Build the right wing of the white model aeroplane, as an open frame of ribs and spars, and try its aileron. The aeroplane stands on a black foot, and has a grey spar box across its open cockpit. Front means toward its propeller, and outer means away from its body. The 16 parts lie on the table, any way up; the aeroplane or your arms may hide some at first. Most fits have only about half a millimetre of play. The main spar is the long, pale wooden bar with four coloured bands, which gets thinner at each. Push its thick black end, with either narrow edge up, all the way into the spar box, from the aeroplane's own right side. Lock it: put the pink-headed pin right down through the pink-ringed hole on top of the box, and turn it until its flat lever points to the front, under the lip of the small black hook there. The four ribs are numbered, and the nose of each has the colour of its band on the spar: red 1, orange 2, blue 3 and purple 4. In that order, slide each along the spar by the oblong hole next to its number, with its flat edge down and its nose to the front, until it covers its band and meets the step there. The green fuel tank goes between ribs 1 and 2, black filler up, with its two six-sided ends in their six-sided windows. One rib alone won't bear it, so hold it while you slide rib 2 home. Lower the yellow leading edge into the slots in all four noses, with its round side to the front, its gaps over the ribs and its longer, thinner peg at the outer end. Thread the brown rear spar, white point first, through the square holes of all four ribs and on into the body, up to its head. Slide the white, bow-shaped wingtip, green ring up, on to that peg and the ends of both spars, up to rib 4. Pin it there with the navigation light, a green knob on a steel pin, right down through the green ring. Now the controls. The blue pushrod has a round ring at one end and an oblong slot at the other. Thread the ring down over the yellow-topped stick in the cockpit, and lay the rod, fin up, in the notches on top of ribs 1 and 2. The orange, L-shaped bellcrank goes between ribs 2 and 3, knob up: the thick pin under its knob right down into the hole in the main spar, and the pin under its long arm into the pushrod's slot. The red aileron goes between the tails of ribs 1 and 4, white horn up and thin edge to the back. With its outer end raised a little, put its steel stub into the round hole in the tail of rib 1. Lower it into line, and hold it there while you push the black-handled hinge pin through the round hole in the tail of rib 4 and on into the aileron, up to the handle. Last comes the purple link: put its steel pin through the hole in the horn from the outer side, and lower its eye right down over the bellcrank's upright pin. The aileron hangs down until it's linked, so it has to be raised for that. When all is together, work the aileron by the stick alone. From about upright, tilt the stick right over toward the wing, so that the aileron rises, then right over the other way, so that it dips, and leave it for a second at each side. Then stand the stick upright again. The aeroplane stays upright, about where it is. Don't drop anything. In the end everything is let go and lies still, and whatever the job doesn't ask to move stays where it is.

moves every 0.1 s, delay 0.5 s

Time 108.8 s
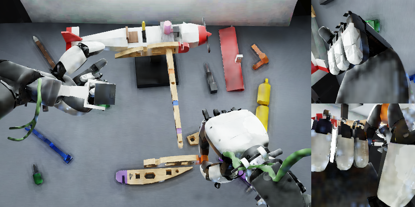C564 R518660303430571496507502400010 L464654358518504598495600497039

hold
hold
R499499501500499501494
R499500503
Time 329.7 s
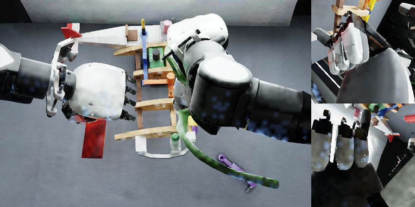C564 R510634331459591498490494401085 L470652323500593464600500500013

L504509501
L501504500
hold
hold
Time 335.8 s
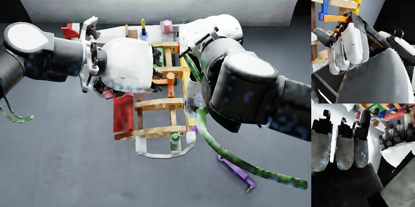C564 R513633329456590496491491401088 L481653336506595470600496506013

L500503499504500500492
L500503499504500501492
L500503498503500501492
L500502498
L500502499501500500492
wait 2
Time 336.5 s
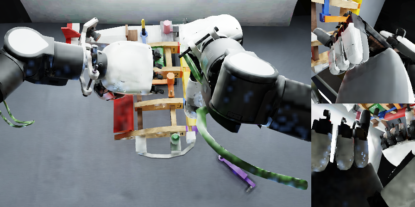C564 R513633329456590496491491401088 L481654336505596474600496505013

hold
hold
R509505507501496498460
R518511514502491497460
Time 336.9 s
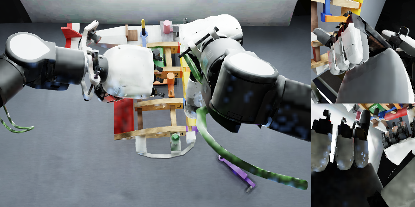C564 R513633329456590496491491401088 L481655335505597476600496505013

R531518521504485495460
R542521526507481493468
R546521524509476493480
R547520520510472492492
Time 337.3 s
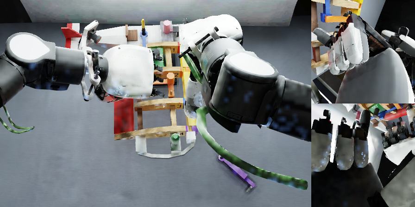C564 R513633329456590496491491401088 L481655335505597476600496505013

R542516513511471493500
R538514508512471494500
R531513503514471494500
R526513501515472494500
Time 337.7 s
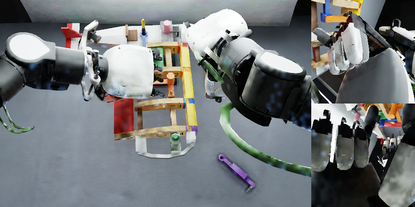C564 R522639336467594492519499402035 L481655335505597476600496505013

R521514500517471492500
R514515499515473495500
R506519501516472494500
R500523505518471493500
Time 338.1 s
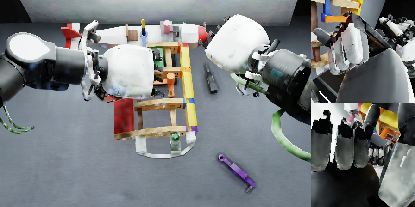C564 R535645341480598497559510420031 L481655335505597476600496505013

R491529509517471493500
R483534511517471493500
R479536514515474495500
R477537514513478496500
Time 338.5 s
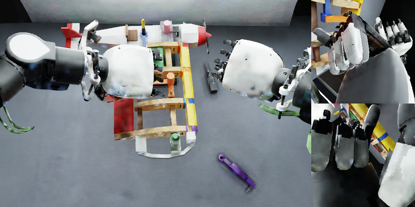C564 R541650342488598516588518455031 L481655335505597476600496505013

R479530512510484496500
R481525508506489497500
R485518506504493498500
R488514504503495499500
